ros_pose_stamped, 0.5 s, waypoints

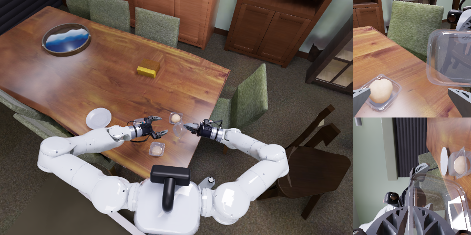R 440 -41 195, 19 98 3, -2 4 -100, 3. L 452 90 165, 49 -80 -34, -85 -52 1, 82. Camera -101 -21 1208, 51 3 -86, 8 -100 1
right_pose: {position: {x: 0.4400, y: -0.0414, z: 0.1946}, orientation: {x: -0.691, y: 0.075, z: -0.062, w: 0.716}}
right_gripper: {position: 0.0032}
left_pose: {position: {x: 0.4518, y: 0.0902, z: 0.1650}, orientation: {x: 0.715, y: -0.395, z: 0.501, w: 0.285}}
left_gripper: {position: 0.0815}

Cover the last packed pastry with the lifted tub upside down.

right_pose: {position: {x: 0.4802, y: -0.0097, z: 0.1953}, orientation: {x: -0.691, y: 0.073, z: -0.062, w: 0.717}}
right_gripper: {position: 0.0000}
left_pose: {position: {x: 0.4363, y: 0.0811, z: 0.1714}, orientation: {x: 0.661, y: -0.388, z: 0.555, w: 0.324}}
left_gripper: {position: 0.0826}
